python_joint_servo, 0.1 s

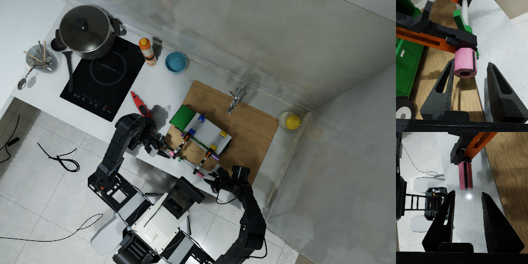R joints 34 104 -74 24 33 -47, 276 -35 81, -27 72 -64, 92 0 -39, 30. L joints 1 105 -9 -71 -71 79, 246 182 54, 19 -94 -28, -91 -6 -42, 35. Camera 237 8 1458, 12 10 -99, 65 -76 1
right.servo_j([0.602, 1.810, -1.291, 0.421, 0.573, -0.827])
right.gripper.move(0.030)
left.servo_j([0.022, 1.828, -0.150, -1.239, -1.237, 1.387])
left.gripper.move(0.035)

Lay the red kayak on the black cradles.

right.servo_j([0.574, 1.692, -1.198, 0.374, 0.544, -0.760])
right.gripper.move(0.031)
left.servo_j([0.066, 1.782, -0.179, -1.116, -1.276, 1.457])
left.gripper.move(0.036)
